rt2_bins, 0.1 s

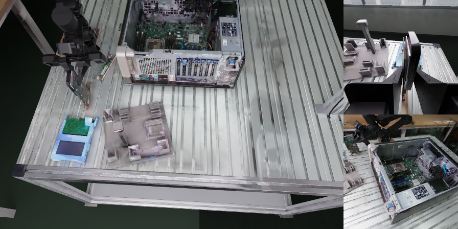R 182 -157 124, 64 -62 -45, -70 -72 -1, 13. Camera 710 -277 749, -31 34 -89, 74 67 0

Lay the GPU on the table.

0 128 127 128 128 128 128 255
